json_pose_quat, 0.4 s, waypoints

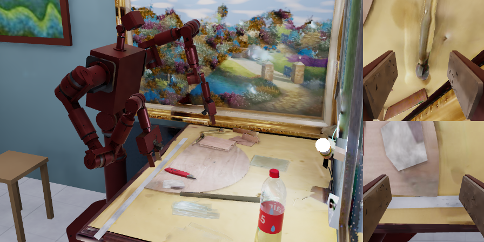R 362 -345 133, 24 2 -97, -2 -100 -2, 58. L 421 374 83, 20 11 -97, -52 85 -1, 41. Camera 973 -1672 853, -32 88 -34, 94 35 0
{"right": {"position": [0.362, -0.345, 0.133], "rotation": [0.009, -0.993, 0.013, -0.120], "gripper": 0.058}, "left": {"position": [0.421, 0.374, 0.083], "rotation": [0.111, -0.269, 0.956, 0.028], "gripper": 0.041}}

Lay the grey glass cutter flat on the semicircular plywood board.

{"right": {"position": [0.362, -0.342, 0.133], "rotation": [0.010, -0.993, 0.016, -0.120]}, "left": {"position": [0.425, 0.384, 0.082], "rotation": [0.124, -0.217, 0.968, 0.032], "gripper": 0.042}}
